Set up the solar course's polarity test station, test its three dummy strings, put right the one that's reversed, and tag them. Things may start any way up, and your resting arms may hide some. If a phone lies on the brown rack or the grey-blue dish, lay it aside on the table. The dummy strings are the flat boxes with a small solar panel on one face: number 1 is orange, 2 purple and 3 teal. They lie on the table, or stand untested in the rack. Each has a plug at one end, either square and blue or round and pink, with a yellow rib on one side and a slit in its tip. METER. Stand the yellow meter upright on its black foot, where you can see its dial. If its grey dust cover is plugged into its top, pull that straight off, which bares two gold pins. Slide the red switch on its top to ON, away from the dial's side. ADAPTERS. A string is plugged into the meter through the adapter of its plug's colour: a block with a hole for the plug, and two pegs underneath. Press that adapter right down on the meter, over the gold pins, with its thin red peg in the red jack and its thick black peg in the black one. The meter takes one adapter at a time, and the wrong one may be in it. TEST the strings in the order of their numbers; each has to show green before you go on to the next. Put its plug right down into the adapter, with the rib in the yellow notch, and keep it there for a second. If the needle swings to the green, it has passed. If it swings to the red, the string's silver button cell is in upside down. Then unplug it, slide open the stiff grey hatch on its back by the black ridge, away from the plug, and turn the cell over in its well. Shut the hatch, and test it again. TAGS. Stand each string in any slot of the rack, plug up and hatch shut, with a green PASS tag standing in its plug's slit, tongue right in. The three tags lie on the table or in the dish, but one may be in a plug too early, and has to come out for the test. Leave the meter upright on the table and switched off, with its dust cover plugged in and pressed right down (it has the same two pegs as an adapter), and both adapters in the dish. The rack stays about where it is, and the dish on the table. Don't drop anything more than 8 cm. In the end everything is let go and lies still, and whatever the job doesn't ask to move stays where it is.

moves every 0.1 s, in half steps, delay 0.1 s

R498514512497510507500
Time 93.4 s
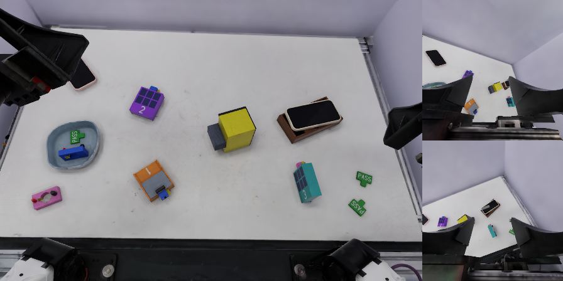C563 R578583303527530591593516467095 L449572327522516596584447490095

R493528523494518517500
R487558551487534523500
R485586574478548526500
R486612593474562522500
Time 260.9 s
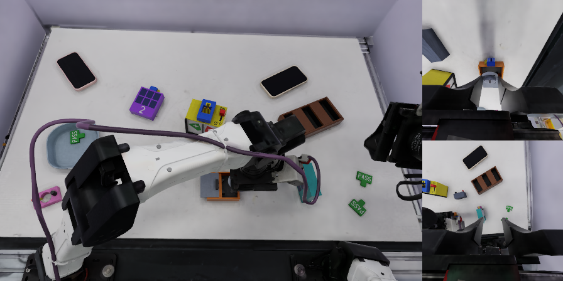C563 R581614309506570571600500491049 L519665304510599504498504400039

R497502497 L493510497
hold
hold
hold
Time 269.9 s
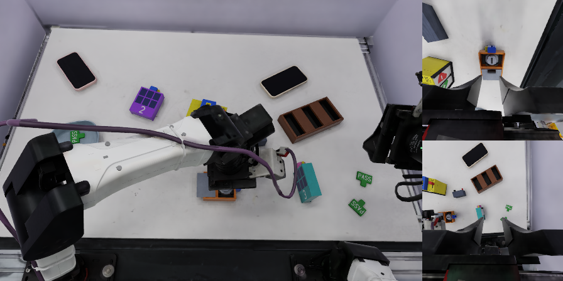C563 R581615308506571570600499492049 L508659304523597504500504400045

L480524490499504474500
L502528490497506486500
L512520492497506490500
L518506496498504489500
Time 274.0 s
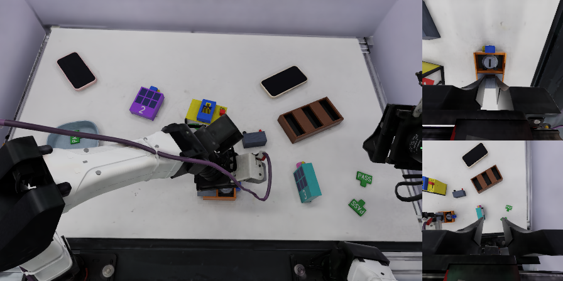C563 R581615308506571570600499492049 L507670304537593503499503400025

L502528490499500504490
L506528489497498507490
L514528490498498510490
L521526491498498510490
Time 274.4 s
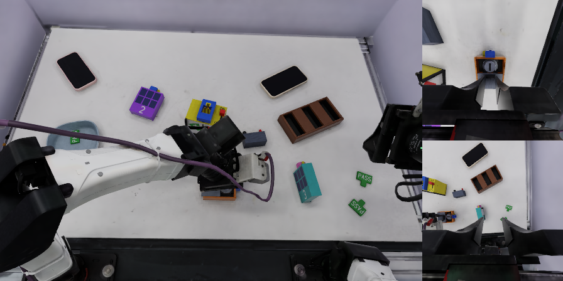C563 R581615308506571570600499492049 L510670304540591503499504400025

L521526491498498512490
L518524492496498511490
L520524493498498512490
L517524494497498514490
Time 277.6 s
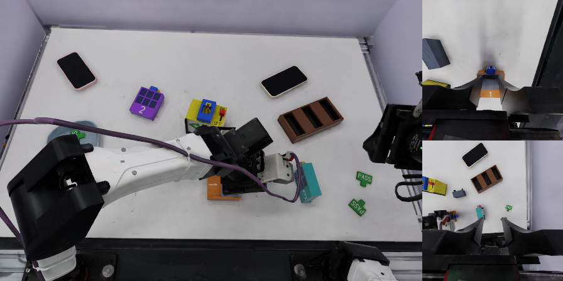C563 R581615308506571570600499492049 L523670304541591504499504400042

L494502498
L494502498
L491502495
L489504494498500506500
L482488491495502507500
L474474490495502509500
L470454489495500509500
L469434493495500507500
R501500498 L463410501499494502500
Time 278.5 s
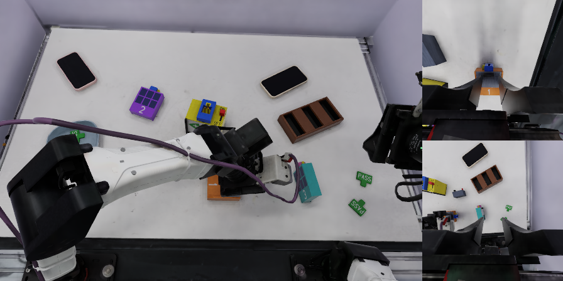C563 R581615308506571570600499492049 L520670302537593501499502400042

R501502496498500499500 L465384513505486493500
R488510493491492495500 L443360528510470485500
R474520490486482493500 L416346543513454482500
R438534488475460486513 L380356551515440482500
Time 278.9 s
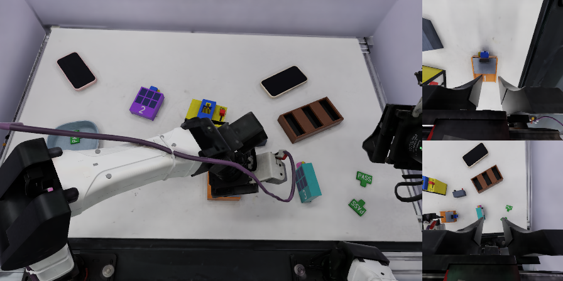C563 R580615308505571570600498495049 L513660300535594501504500400042

R417546482467446481513 L352380547514432486500
R392562481459426474521 L340408540510430491500
R382566479456418469512 L336420539510428491500
R380568479459412466516 L338426540510428491500
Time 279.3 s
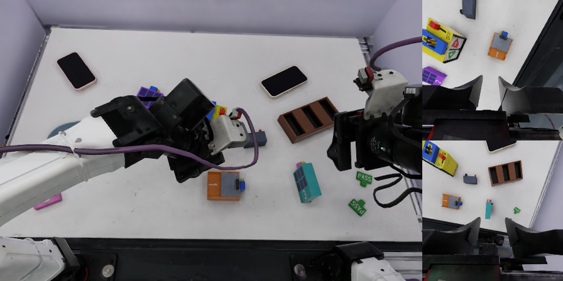C563 R564621307488580559596494527069 L492642307539590518535504406042

R381564481463410463509 L338430538512428490500
R384562484467408462517 L338432538514428490500
R385554487473406464512 L340434538514428490500
R385560489475404463511 L344438540516430491500
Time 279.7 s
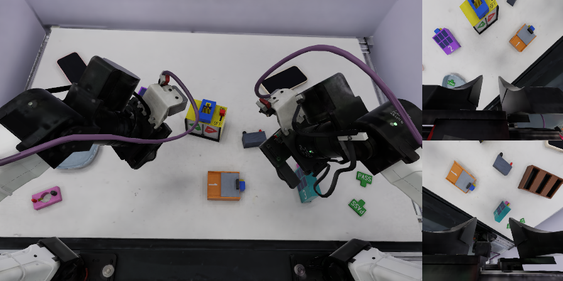C563 R543635304482593530570491571088 L468633313533587536567505426042

R383566488475404463500 L349442538516432491500
R384574491478408466500 L370450534515442493500
R389578495480414469500 L386452530517450496500
R413574499485434477500 L419458523515464495500
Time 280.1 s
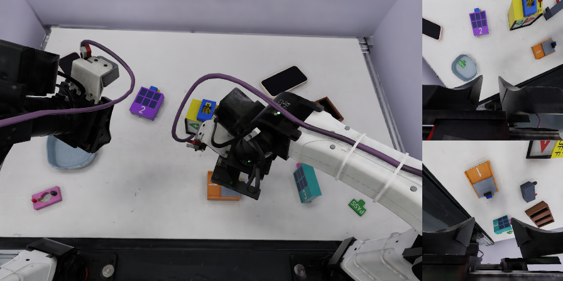C563 R524648301491599510529493596094 L445627319520584550589506454042

R429570501489450483500 L441456521516472497500
R462552499491468490500 L468458516516484497500
R482534496494480493500 L484458513516492497500
R494512498497490497500 L491458512516496497500
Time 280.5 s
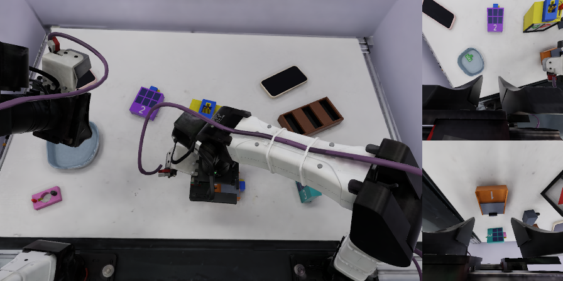C563 R515661301500600502505498600094 L436627321514584552594505466042

R501500496496494499500 L491458512516496497500
R507498494495494496500 L493458512516496497500
R509498493495494496500 L493458512518496498500
R509498493496494494500 L496462511516498497500
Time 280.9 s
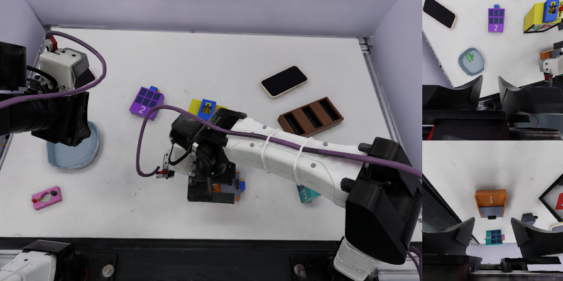C563 R513662302499600503503497600094 L436625321513584553594506467042

R509498493496496494500 L497474507511498498500
R510498491496496494500 L499486508506500500500
R507498492495498496500 L501498509
R507498494495498496500 L502502507
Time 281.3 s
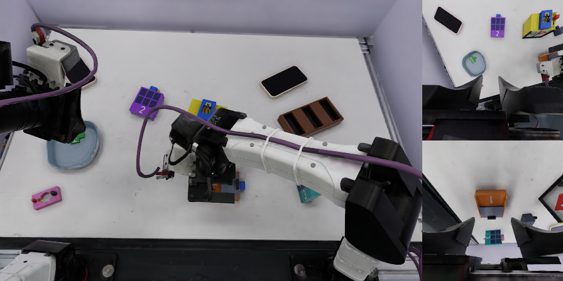C563 R513662302499600502502498600094 L435621321513580558595507469042

R504498495 L502502507
R501496498 L502502507
R498496499 L500504504
R496496500 L501504503
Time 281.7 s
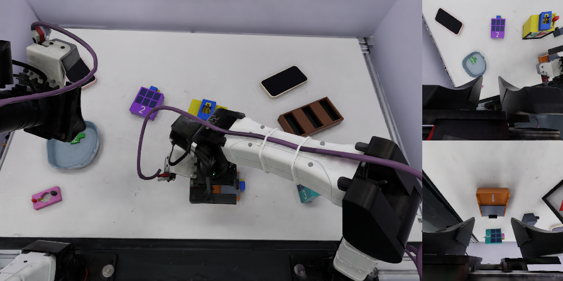C563 R515662301501600500501500600094 L435621322513580558595507469042

hold
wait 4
R494516504503500503500
R488530508505500504500
R491548507
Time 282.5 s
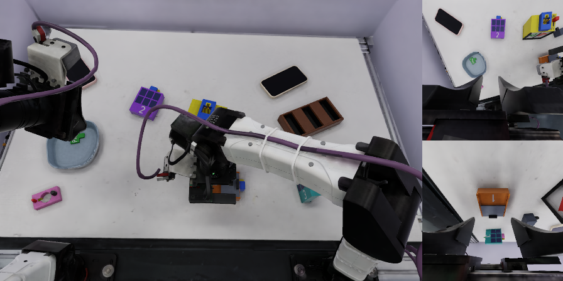C563 R514662301500600500501500600094 L435621323513580558595507469042

R497566503500500500500
R508568495498500495500
R512560492496500492500
R509540493
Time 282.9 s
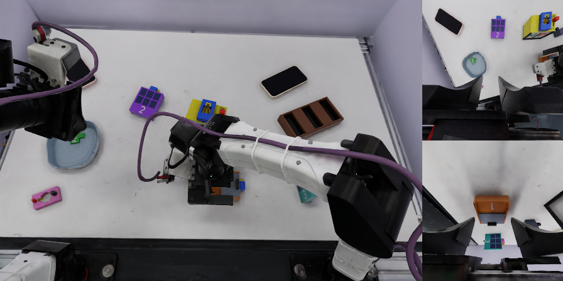C563 R513669301501600500501500600094 L435621323513580558595507469042

R508526496
R508520496
R508518495
R508518495501500498460
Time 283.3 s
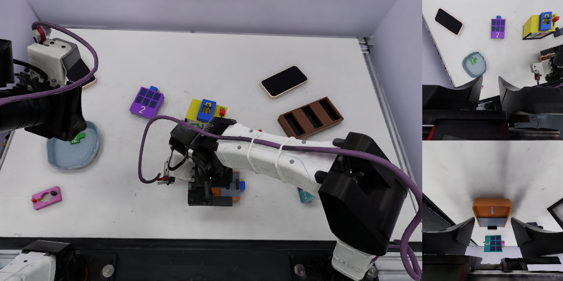C563 R513671301501600500501500600094 L435621323513580558595507469042

R511516493499500497460
R508514495501500498460
R508510496501500498460
R508510496501500498460
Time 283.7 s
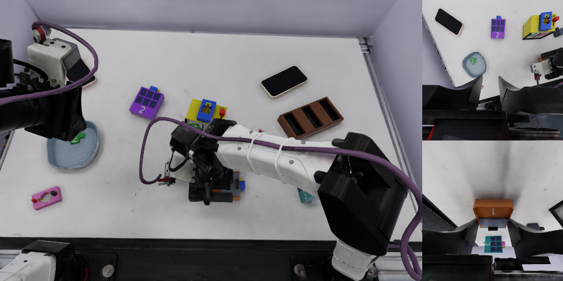C563 R514671301501600500501500600072 L435621323513580558595507469042

R508510496501500498460
R508510496
R508510496
R508510496
R508510496
R508510496
R508510496
R508510496
R508510496
R508510496
R508510496
R508510496
R508510496
R508510496
R508510496
R508510496
R508510496
R508510496
R514494492498502495490
R520476486495500492490
R511454489494502498490
R498434493496506505490
R475396516500518534490
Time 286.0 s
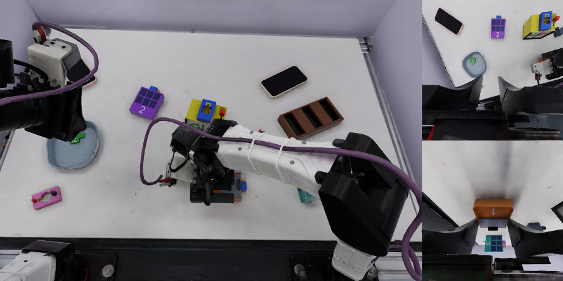C563 R515671300503600498501502600072 L435621322513580558595507469042

R453362540505530562490
R442334568509540591490
R436322596513548607490
R436326608516546617490
